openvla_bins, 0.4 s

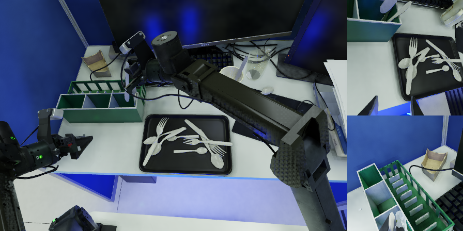R -130 -131 642, -80 -14 59, 51 -67 54, 2. L -232 63 586, 56 -23 79, 81 -6 -59, 30. Camera 723, -9 -49 -87

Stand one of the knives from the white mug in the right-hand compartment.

133 145 156 129 127 128 0 128 128 128 128 128 128 86
